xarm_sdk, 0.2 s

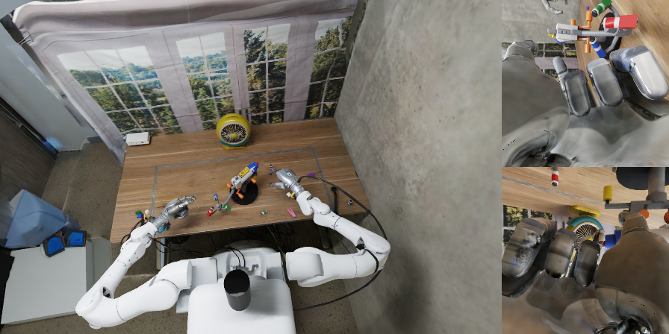R 531 -178 180, 36 50 -79, -93 8 -37, 29, tips -37 -146 238, -35 -184 238, -11 -149 138, 8 -150 135, 27 -154 126. L 414 226 222, 8 -97 22, 66 -11 -74, 26, tips -53 149 232, -51 183 232, -27 152 133, -6 155 129, 17 164 122. Camera -182 -35 1406, 55 -3 -84, -7 -100 -1
right.set_servo_cartesian([530.6, -178.1, 179.8, -154.8, 29.7, -82.0])
right.set_gripper_position(261)
right.move_thumb(-37.2, -145.8, 238.0)
right.move_index(-35.3, -183.6, 238.3)
right.move_middle(-11.1, -148.7, 138.0)
right.move_ring(8.4, -149.7, 135.2)
right.move_little(27.5, -154.4, 126.1)
left.set_servo_cartesian([414.4, 225.6, 222.4, -73.8, 39.5, -165.1])
left.set_gripper_position(230)
left.move_thumb(-52.8, 149.4, 232.2)
left.move_index(-51.1, 182.7, 232.1)
left.move_middle(-26.5, 151.8, 133.2)
left.move_ring(-5.7, 155.1, 129.0)
left.move_little(16.7, 163.7, 121.9)

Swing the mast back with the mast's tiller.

right.set_servo_cartesian([555.8, -181.8, 173.4, -162.7, 36.2, -90.2])
right.set_gripper_position(287)
right.move_thumb(-37.1, -146.1, 237.9)
right.move_index(-35.2, -183.2, 238.2)
right.move_ring(8.4, -149.7, 135.3)
left.set_servo_cartesian([414.4, 225.7, 222.4, -73.8, 39.5, -165.0])
left.set_gripper_position(254)
left.move_thumb(-52.4, 150.3, 232.0)
left.move_ring(-5.7, 155.2, 129.0)
